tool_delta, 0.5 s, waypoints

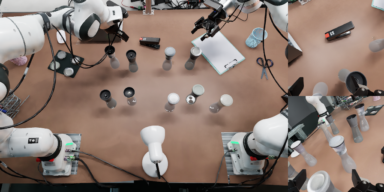R 275 818 624, -71 44 -55, -38 41 83, 89. L -147 795 613, 26 94 21, 78 -7 -62, 89. Camera 1044, -2 95 32, 100 2 0

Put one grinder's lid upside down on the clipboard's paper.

R470488494496496493499 L539563516496507508501
